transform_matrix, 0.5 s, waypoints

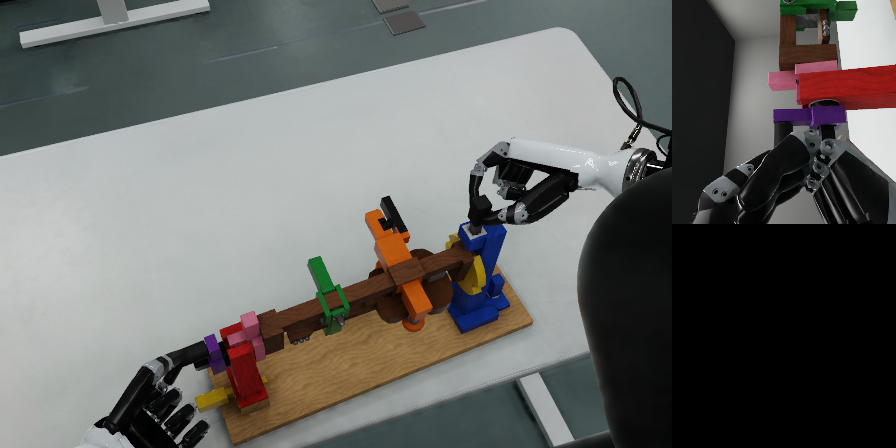R 391 -93 234, -14 96 -26, 99 14 -2, 16, tips -46 126 177, -52 167 196, -52 124 145, -72 130 134, -91 136 124. L 338 247 168, 86 -48 16, 19 2 -98, 16, tips 52 116 185, 55 169 196, 55 125 144, 76 130 135, 96 133 126. Camera -14 172 858, 56 -15 -82, -26 -97 0
right matrix: -0.015 0.991 -0.136 0.391 0.257 0.135 0.957 -0.093 0.966 -0.020 -0.256 0.234; gripper: 0.016; thumb: -0.046 0.126 0.177; index: -0.052 0.167 0.196; middle: -0.052 0.124 0.145; ring: -0.072 0.130 0.134; little: -0.091 0.136 0.124
left matrix: -0.467 0.187 0.864 0.338 -0.878 0.017 -0.479 0.247 -0.104 -0.982 0.156 0.168; gripper: 0.016; thumb: 0.052 0.116 0.185; index: 0.055 0.169 0.196; middle: 0.055 0.125 0.144; ring: 0.076 0.130 0.135; little: 0.096 0.133 0.126

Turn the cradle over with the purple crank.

right matrix: -0.014 0.991 -0.136 0.390 0.258 0.135 0.957 -0.093 0.966 -0.021 -0.258 0.233; gripper: 0.000
left matrix: -0.467 0.189 0.864 0.341 -0.878 0.018 -0.479 0.248 -0.106 -0.982 0.158 0.169; gripper: 0.000
